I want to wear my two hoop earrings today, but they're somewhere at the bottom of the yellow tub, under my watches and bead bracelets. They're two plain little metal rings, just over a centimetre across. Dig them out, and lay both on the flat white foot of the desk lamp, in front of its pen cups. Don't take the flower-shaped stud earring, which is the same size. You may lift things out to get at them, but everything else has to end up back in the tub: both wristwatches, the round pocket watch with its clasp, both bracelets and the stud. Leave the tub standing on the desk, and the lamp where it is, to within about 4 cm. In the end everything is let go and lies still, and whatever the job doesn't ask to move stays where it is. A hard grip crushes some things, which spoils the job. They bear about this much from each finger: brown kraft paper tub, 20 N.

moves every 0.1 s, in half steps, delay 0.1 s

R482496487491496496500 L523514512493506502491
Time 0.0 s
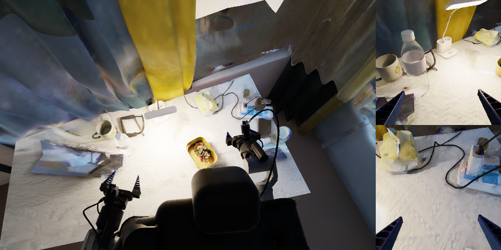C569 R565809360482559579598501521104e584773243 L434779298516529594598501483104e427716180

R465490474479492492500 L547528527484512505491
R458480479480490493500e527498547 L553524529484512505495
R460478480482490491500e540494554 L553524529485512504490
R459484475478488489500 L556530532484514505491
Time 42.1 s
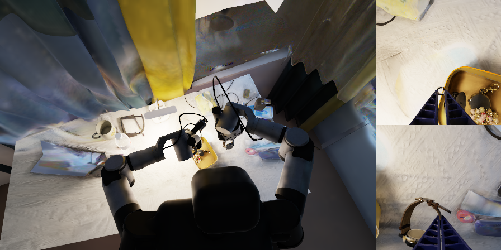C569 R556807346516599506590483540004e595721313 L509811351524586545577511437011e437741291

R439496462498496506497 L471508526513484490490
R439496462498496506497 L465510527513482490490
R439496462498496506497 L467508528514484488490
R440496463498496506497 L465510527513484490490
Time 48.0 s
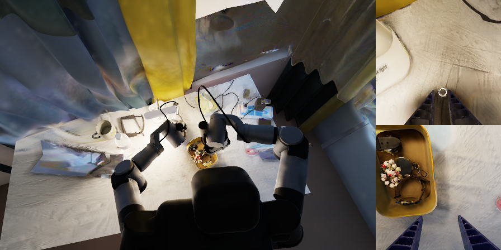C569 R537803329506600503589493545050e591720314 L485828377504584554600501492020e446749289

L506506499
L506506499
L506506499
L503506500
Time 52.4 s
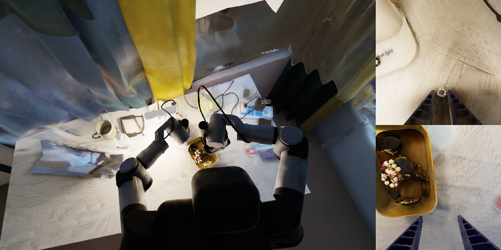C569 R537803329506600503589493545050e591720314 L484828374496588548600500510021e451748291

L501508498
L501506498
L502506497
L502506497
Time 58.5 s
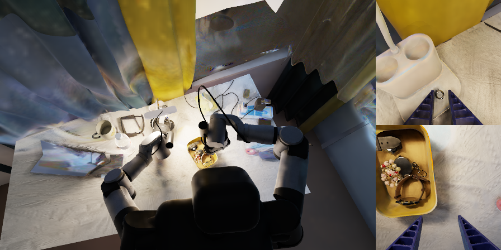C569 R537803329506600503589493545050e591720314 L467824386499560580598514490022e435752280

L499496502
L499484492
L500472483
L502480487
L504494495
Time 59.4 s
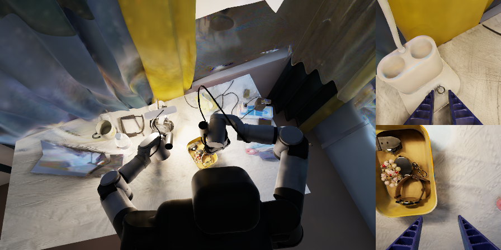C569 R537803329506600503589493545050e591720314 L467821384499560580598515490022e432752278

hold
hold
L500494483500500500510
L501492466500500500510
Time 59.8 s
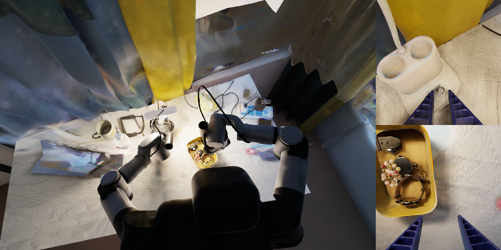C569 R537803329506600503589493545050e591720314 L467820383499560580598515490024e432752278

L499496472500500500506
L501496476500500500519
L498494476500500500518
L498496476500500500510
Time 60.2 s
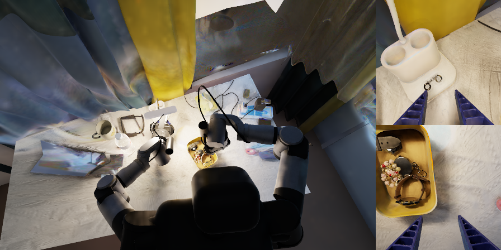C569 R537803329506600503589493545050e591720314 L467819377499560580598515490044e429753274

L497496480
L499498484
L497498488
L498498489
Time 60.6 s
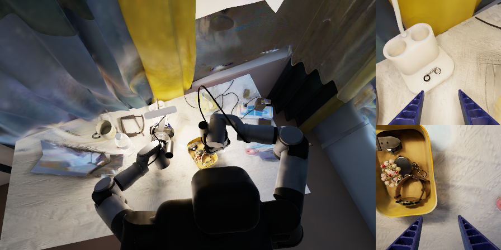C569 R537803329506600503589493545050e591720314 L467818374499560580598515489050e427753272

L497498490
L497498490
L496498489
L498498493
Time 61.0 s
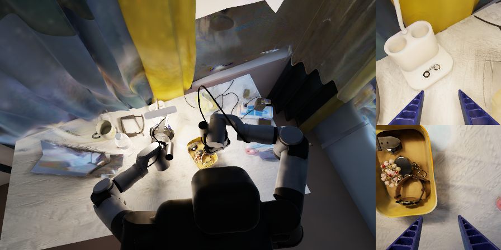C569 R537803329506600503589493545050e591720314 L468818371499560580598515489050e426753271

hold
hold
L496500499
L496500499
L497500500
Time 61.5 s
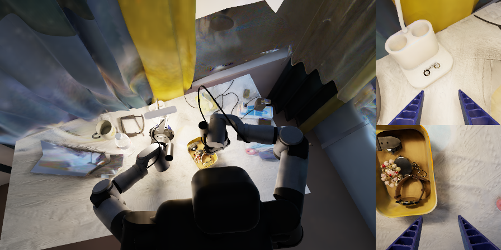C569 R537803329506600503589493545050e591720314 L467818371499560580598515490050e426753270

hold
hold
hold
hold
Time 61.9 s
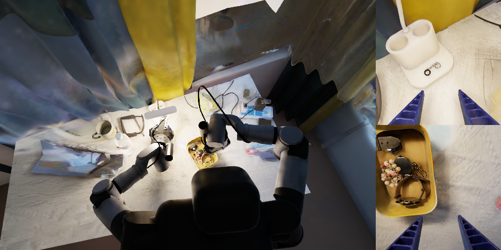C569 R537803329506600503589493545050e591720314 L467818371499560580598515490050e426753270

hold
hold
hold
hold
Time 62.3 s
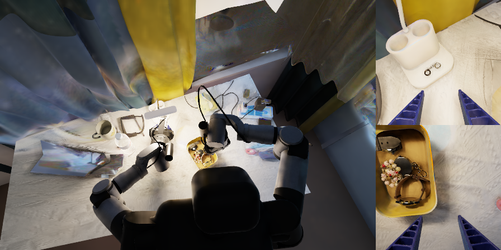C569 R537803329506600503589493545050e591720314 L467818371499560580598515490050e426753270

hold
hold
hold
hold
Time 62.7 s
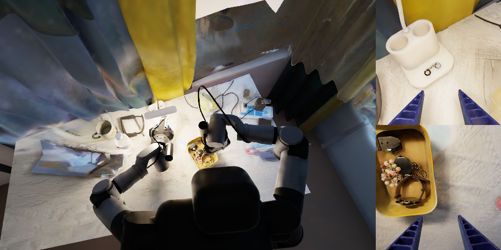C569 R537803329506600503589493545050e591720314 L467818371499560580598515490050e426753270

done
